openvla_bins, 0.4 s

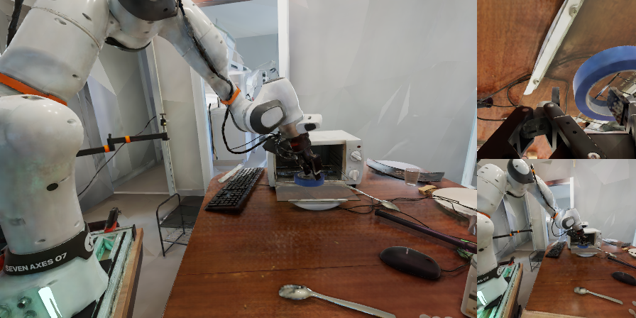R 254 53 804, 44 83 35, -31 -23 92, 54. Camera 407, -7 -96 -28

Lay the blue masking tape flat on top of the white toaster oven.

134 137 132 128 128 128 157
